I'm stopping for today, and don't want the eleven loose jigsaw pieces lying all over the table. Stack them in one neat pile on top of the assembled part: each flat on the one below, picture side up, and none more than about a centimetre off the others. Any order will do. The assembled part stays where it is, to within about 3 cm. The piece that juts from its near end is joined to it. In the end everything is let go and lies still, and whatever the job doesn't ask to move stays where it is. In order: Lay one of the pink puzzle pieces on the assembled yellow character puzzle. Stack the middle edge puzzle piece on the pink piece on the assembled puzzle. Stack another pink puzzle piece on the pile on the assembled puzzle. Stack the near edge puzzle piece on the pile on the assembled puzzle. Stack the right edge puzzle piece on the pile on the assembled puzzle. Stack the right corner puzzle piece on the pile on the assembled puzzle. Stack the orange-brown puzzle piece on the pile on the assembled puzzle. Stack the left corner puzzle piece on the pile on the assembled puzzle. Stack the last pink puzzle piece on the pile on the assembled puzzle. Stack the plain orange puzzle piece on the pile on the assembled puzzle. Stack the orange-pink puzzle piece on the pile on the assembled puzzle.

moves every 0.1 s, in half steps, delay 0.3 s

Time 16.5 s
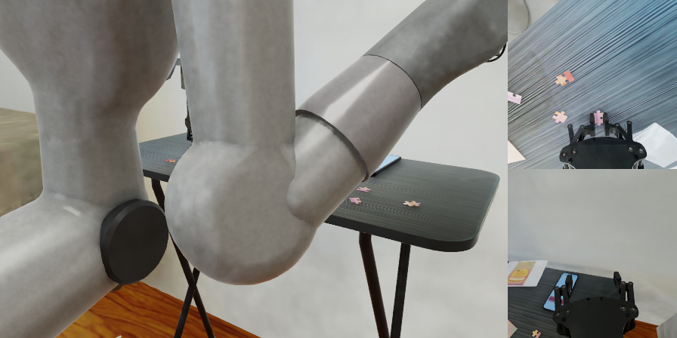C516 R582503427530526592595503468071e503531335 L466560488501600499458501591013e402452480

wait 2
L510490488500484500500
L521482475500466500500
L545480452502452502500
L559482430502442502500
L570486414500442502500e559504498
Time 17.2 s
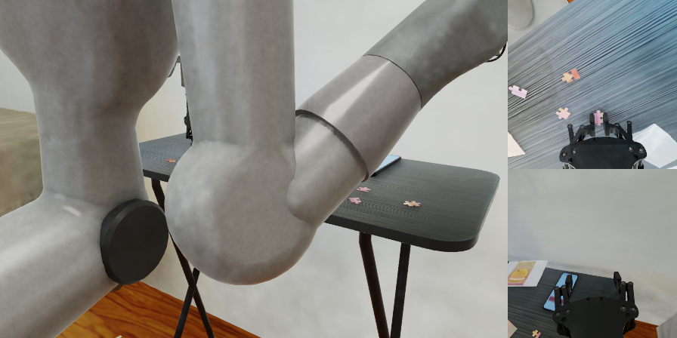C516 R582503427530526592595503468071e503531335 L467558486501600499450502586013e403451480

L575490409500440500500e563518497
L579500398500438500500
L577504398500438500500
L574508403498440500500
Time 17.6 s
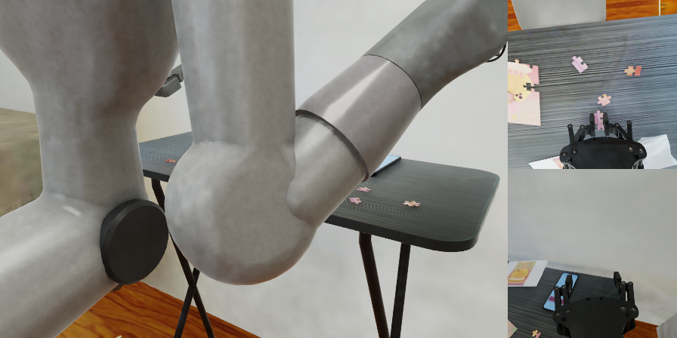C516 R582503427530526592595503468071e503531335 L480554472501600500418501557013e414448479

L567512410498440500500
L553518430500448500500
L537520445498458500500
L522520469498474500500
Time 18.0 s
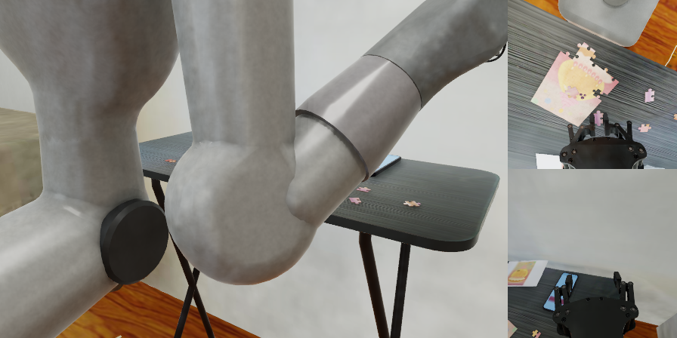C516 R582503427530526592595503468071e503531335 L496555453501600501401501512013e428453477

L511518483498486500500
L505510493500494500500
L503504495
L501500496
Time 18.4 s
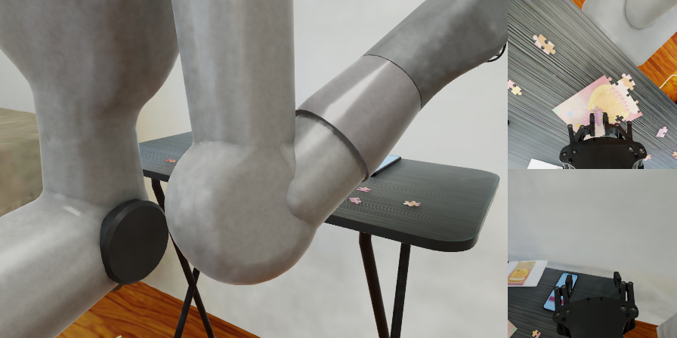C516 R582503427530526592595503468071e503531335 L503558445501600501401501486013e437459474

hold
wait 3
L500500498500500500514
L500500500500500500511
L496492503500492500507
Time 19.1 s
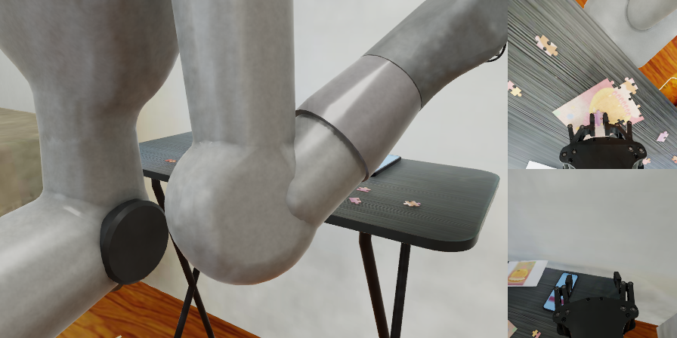C516 R582503427530526592595503468071e503531335 L503559444501600501401501484013e438460474

L491482506500482500500
L462476522498472500500
L436472538500468500500
L409480554500466500500
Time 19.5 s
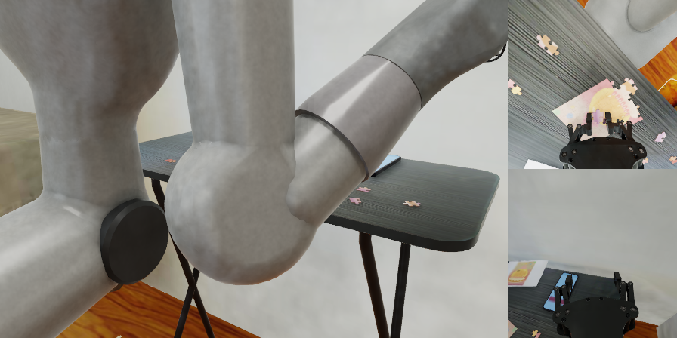C516 R582503427530526592595503468071e503531335 L503558444501600501402501480023e436460474

L396486559500466500500
L387496565500464500500
L385500563500464500500
L390506558500464500500
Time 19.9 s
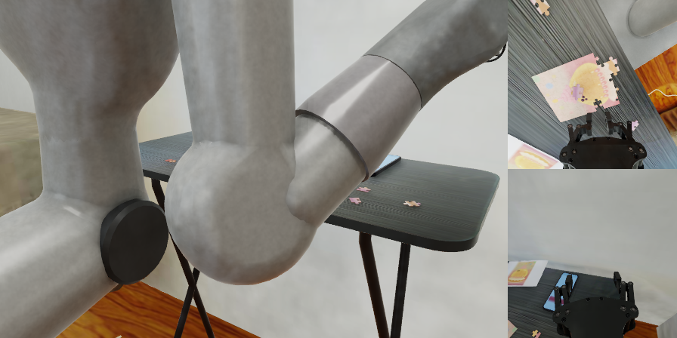C516 R582503427530526592595503468071e503531335 L489554452501600501409501459023e421458479

L399508554500466500500
L421510541498470500500
L440512533500474500500
L463512518500484502500
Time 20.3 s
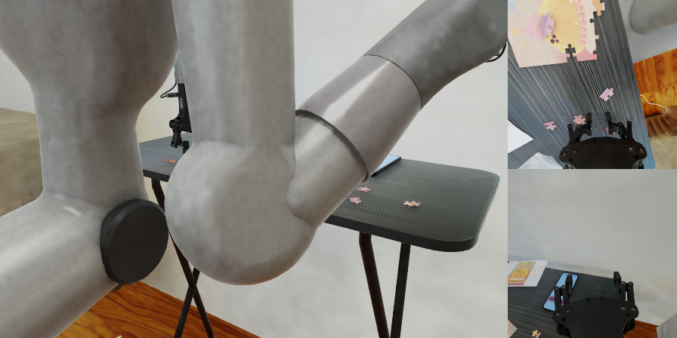C516 R582503427530526592595503468071e503531335 L467555464501600501422501438023e397458480

L477512507498492502500
L490508502e489512496
L494504501e491510498
hold
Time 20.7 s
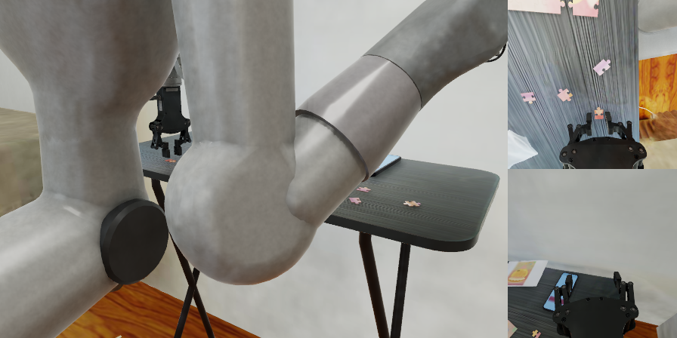C516 R582503427530526592595503468071e503531335 L457557470500600502432501427023e385459478

hold
L496500501
L496500501
hold
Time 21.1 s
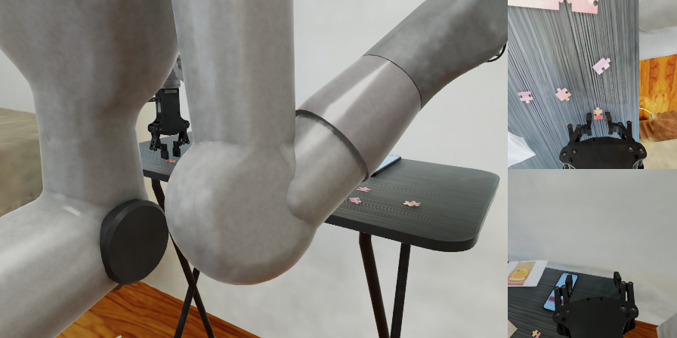C516 R582503427530526592595503468071e503531335 L456557470500600501432501427023e384460478

hold
L500510502
L500520502
L502518500
L502514498
L502510500500502500494
